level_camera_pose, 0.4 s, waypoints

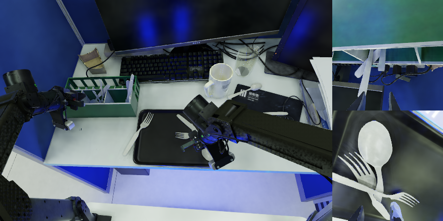R 59 653 262, -12 97 23, -90 0 -44, 24. L -337 562 396, 34 70 63, -92 11 37, 23. Camera 723, -8 87 49, 100 9 0
R515663315488597523410500456024 L416640349534570563408511537023

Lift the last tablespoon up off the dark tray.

R514676317488597523410500456023 L416641349534570563408511537024
